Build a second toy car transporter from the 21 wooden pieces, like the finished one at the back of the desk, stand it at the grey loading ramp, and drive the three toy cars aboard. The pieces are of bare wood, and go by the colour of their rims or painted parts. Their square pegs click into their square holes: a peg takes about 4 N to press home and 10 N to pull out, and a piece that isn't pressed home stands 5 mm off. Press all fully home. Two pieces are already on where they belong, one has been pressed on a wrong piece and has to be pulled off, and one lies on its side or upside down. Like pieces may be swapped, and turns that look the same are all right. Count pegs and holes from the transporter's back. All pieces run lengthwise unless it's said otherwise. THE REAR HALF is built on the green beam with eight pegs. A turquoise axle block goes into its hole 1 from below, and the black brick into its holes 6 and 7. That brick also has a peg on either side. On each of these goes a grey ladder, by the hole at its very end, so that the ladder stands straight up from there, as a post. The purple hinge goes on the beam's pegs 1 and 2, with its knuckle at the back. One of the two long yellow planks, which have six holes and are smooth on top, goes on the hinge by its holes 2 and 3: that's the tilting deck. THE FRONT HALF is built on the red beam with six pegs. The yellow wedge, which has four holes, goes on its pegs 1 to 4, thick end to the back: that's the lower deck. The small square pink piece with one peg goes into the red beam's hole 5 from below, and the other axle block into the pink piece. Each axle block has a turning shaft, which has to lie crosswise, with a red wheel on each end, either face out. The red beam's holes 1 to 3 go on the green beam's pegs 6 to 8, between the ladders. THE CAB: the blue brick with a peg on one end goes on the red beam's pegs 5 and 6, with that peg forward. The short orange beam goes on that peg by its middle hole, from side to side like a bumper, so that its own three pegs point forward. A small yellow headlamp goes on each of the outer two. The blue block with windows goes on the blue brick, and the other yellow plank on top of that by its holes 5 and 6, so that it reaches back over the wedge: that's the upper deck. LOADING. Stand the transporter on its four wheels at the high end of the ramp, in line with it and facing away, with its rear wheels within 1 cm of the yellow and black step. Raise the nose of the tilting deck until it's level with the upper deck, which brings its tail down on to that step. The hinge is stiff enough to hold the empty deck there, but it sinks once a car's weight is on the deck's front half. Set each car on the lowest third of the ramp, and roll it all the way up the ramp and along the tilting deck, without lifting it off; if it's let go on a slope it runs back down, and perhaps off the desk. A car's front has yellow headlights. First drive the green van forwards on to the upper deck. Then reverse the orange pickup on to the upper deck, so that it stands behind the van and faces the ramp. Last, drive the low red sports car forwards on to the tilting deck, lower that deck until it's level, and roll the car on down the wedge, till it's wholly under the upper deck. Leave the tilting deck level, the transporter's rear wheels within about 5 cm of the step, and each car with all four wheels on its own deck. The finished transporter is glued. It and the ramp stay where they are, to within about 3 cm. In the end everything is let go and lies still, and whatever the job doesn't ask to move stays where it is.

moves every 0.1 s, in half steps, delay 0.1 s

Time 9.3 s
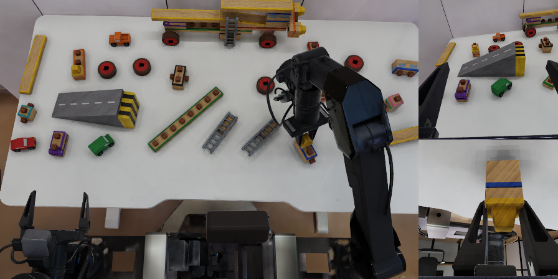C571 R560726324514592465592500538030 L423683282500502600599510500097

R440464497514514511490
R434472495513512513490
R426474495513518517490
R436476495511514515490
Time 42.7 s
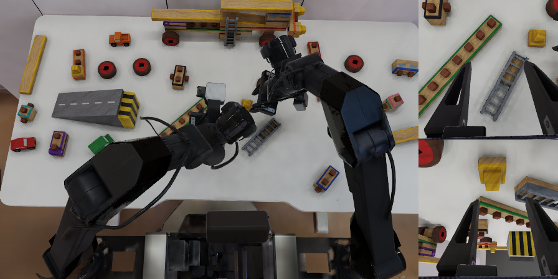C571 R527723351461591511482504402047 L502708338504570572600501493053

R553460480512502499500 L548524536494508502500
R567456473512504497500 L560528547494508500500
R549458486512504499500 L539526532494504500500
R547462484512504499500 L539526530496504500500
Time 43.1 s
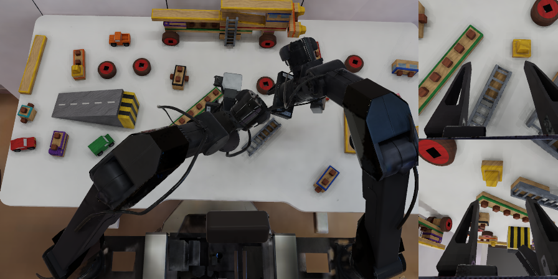C571 R536716347462590518481512403047 L511712345508572569599501488053

R551464480512504499500 L545524532496506502500
R559462477512504497500 L548524536496508500500
R549460486512504499500 L537528528494506502500
R539468488508504498500 L523524521
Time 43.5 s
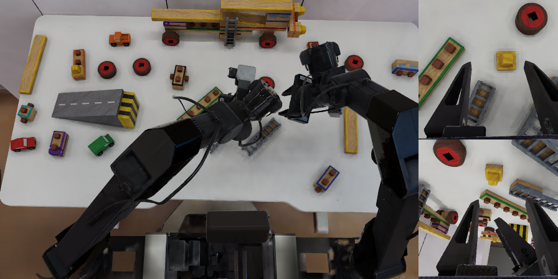C571 R544710343463589525480519404047 L518715351510573567599501484053

R533476489508504498500 L517522513
R528482491506502498500 L514520507498502500500
R524484493506502498500 L510518504
R522486495 L508516504
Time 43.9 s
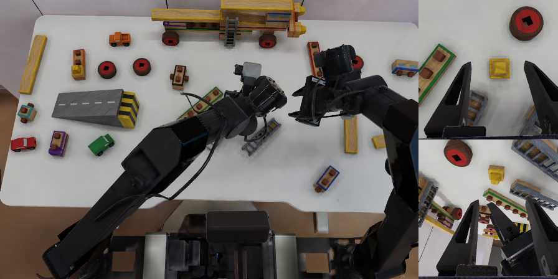C571 R549707341464589529479523405047 L522718354511574567599500484053

R520486495 L506516502
R518486497504502498500 L506516502498504502500
R518486497 L506516502
R518488495504502498500 L506514504
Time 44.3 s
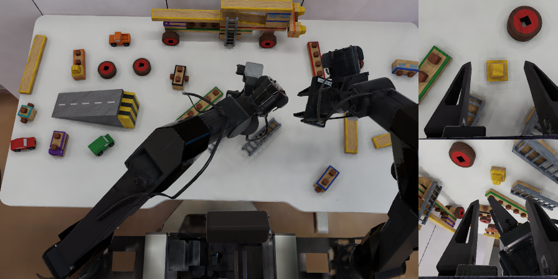C571 R551705340465588531479525405047 L523719355512574566598501482053

R514492497 L504512502
R510494498 L502510498
R506496500 L500508498
R506496502 L500506498
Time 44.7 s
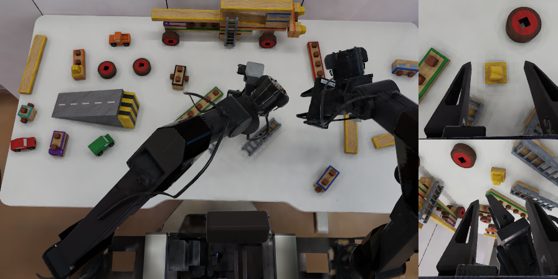C571 R553704339466588532479526406047 L523720355512574566598500482053

R506496502 L500506498
R506496502 L500506498
R504496502 L500506498
L500504498
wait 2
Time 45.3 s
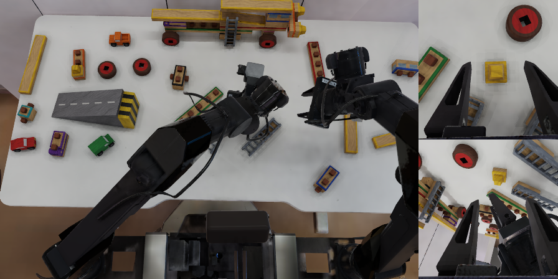C571 R553703340466588532479526406047 L523721355512574566598501482053

hold
L500526498
L500550498
L498546496498498502500
L498546496
L500538498
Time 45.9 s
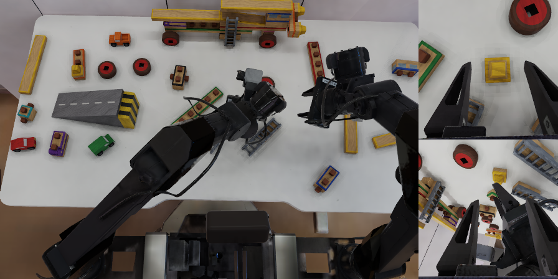C571 R553703340466588532479526406047 L523728355511575565598501482053

L500536498
L498534496
L500526498
L500518500
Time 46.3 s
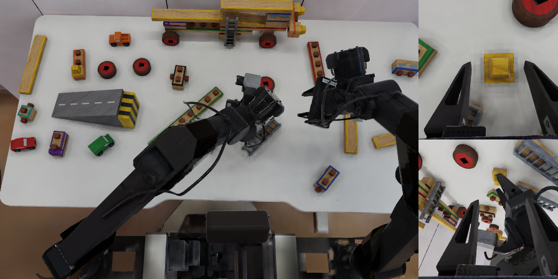C571 R553703340466588532479526406047 L523734355511575565598501482053

L500516500
L500516498
L500516498
L500516500
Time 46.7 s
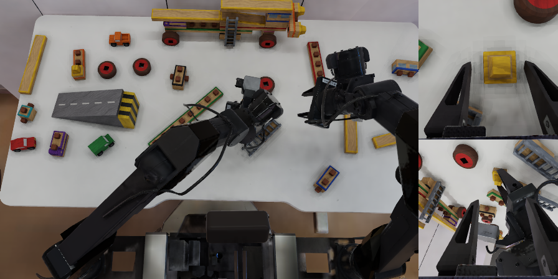C571 R553703340466588532479526406047 L523737355511575566598501482053

L500514500
L500508498500498500460
L500504498500498500460
L500500500500500500460
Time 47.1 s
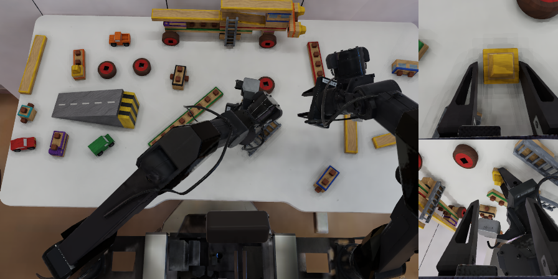C571 R553703340466588532479526406047 L523739355511575565598501483036

L500500500500500500470
L500500500500500500470
L500500500500500500470
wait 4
R508504508504488492500 L494474502
R515510517511476484500 L488446503
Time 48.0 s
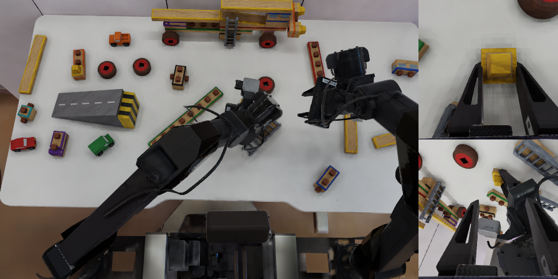C571 R553703340466588533481527406047 L523739355511575565598501483031

R517512523511474484500 L465442512500496498490
R515514521507476486500 L445446526502494496490
R511512519505482488500 L435468525500494500490
R511510517505482488505 L431478523498494500490
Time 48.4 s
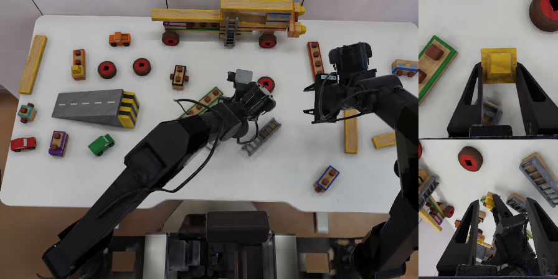C571 R556705343470589534501535407047 L516730357509575565599501484031

R511512517505478488505 L431480523498494500490
R513512517505480488500 L431478525498492500490
R513512517505480486500 L429478527500492498490
R511512517505480486500 L427482525500494498490
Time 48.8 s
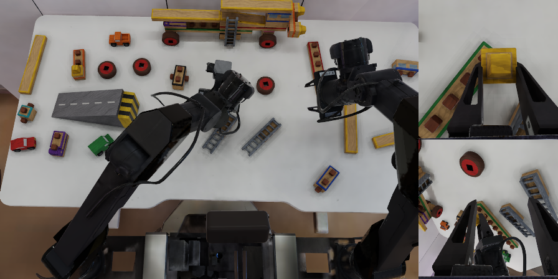C571 R559706346473590533519539410052 L503728361506577564599502488031

R511510517505480488500 L427484523500494498490
R511512517503480488500 L427482525500494498490
R513512519503480488500 L427482525500494500490
R511512519503480488500 L429482525500492500490
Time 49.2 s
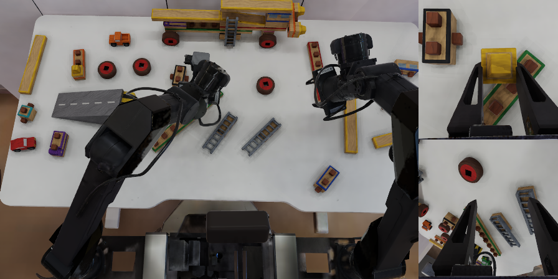C571 R561707349476591533536540415052 L490726365505577563600501491031

R513512517503480488500 L429484525500492498490
R513512517505478488500 L427486525500494498490
R511512517503480488500 L427486525500494498490
R511512517503480488500 L427486525500492498490
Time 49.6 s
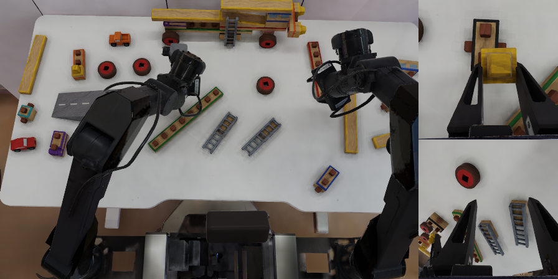C571 R564709353479592532552538424052 L477725369502578562600501495031

R511512519503478488500 L427486525502494498490
R513512517503478488500 L427488525502494500490
R513512517503478488500 L425488525502492500490
R511512517501478488500 L425488525502494498490
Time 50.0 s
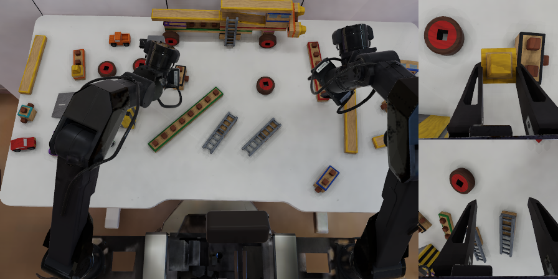C571 R566710356482593531567535435052 L463723373500578562600501498031

R511512517501480488500 L427490523502494498490
R511512517503480488500 L425490525502492500490
R513512517501478488500 L425490525502494500490
R511512517501478488500 L427492525502494498490
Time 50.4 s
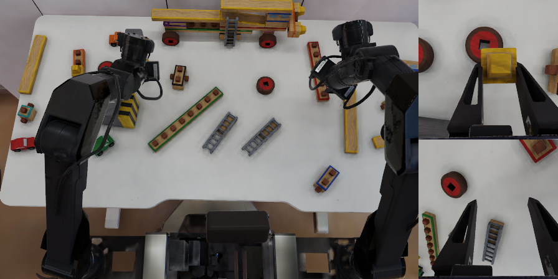C571 R568712359485594531580530447052 L450723378498578562600501502031

R511512519501478488500 L425492525502492498490
R511512517501478488500 L425492527502494500490
R513512517500480490500 L427494525502494500490
R513512517500480490500 L425498525502492500490
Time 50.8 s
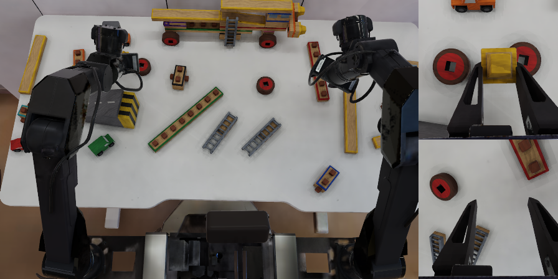C571 R570713362488595530589523462052 L436721382497577563600500505031

R513514517499478488500 L423500525502494500490
R511512517499478488500 L425500525502494500490
R511512517498478490500 L423500523502494500490
R511512517500478490500 L425502525502494500490
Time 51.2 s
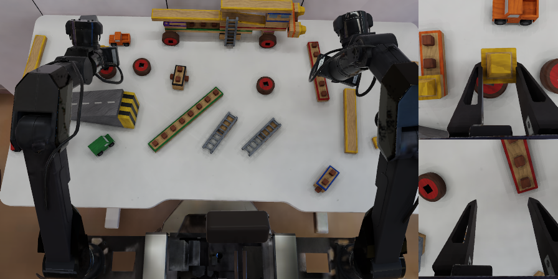C571 R573715365491596528596515477052 L422721386494577564600501508031

R513512517500478490500 L425502525502492500490
R511512515498480490500 L431504521502494500490
R511512515498482490500 L443504517
R507512512498484492500 L451504516502496500490
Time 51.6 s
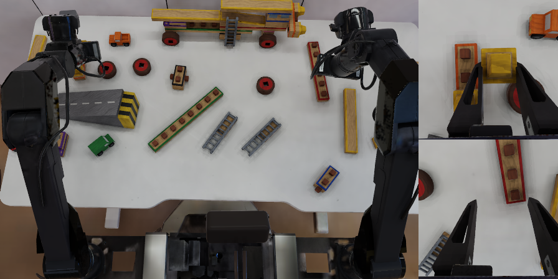C571 R575716368494596527599508492052 L410722391492576564599501512031

R506510510498488494500 L461502514
R506508508498492496500 L472502509
R506512506498492496500 L482506505
R506516504500492496500 L488510505
